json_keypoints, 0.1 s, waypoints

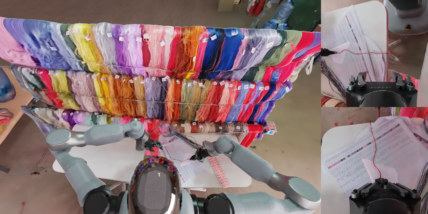R 332 -202 7, 4 52 -85, 100 -9 0, 2. L 362 18 61, 2 -42 -91, -3 91 -42, 62. Camera -94 -19 1076, 63 3 -77, 4 -100 0
{"right": {"points": [326.4, -265.4, 109.1, 320.6, -201.4, 7.1, 342.5, -203.4, 7.0]}, "left": {"points": [360.5, 69.1, 169.6, 361.1, 55.6, 43.5, 363.7, -18.8, 78.2]}}

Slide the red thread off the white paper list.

{"right": {"points": [323.9, -264.6, 114.4, 319.3, -200.8, 12.4, 339.2, -202.6, 12.3]}, "left": {"points": [361.4, 69.1, 170.0, 361.4, 55.6, 44.0, 364.2, -18.3, 78.3]}}
